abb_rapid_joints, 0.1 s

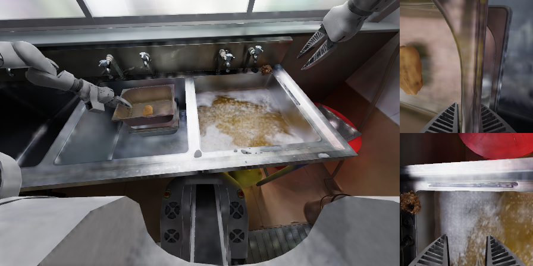R joints 103 -1 147 -92 -96 -38 -39, 565 -402 193, 32 3 -95, -94 -9 -32, 49. L joints -55 63 140 -56 63 -47 27, 581 462 -81, 37 -33 -87, -12 91 -40, 23. Base. Head 0 57. Camera 44 25 449, 55 0 -84, 0 -100 0
T_ROB_R: MoveAbsJ [103.4,-1.2,146.9,-92.3,-96.2,-37.7,-39.1], vmax, fine, tool0;
T_ROB_R: g_MoveTo 48.7;
T_ROB_L: MoveAbsJ [-54.8,62.8,140.5,-55.5,63.4,-46.9,27.1], vmax, fine, tool0;
T_ROB_L: g_MoveTo 22.7;
Set_base [0.0,0.0,0.0];
Set_head [0.0,57.3];

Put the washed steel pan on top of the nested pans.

T_ROB_R: g_MoveTo 49.7;
T_ROB_L: MoveAbsJ [-54.8,62.6,140.6,-55.2,63.6,-46.6,27.4], vmax, fine, tool0;
T_ROB_L: g_MoveTo 0.0;
Set_base [-0.1,0.0,0.0];
Set_head [0.0,57.2];
